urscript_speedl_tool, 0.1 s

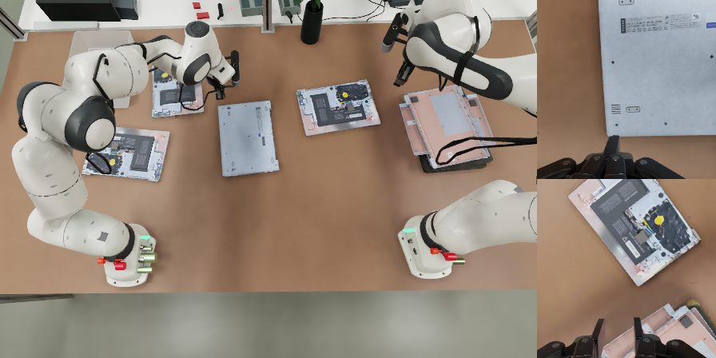R 408 878 616, 0 100 0, 46 0 89, 31. L -192 1090 696, 2 100 1, 9 1 -100, 1. Camera 1221, -1 95 31, 100 1 0

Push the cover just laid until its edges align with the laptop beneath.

speedl(in_tool([0.000, 0.000, 0.000, 0.00, 0.00, 0.00]), a=5) # right
rq_move(168) # right
speedl(in_tool([-0.021, -0.097, 0.110, -0.23, 0.01, -0.05]), a=5) # left
rq_move(253) # left
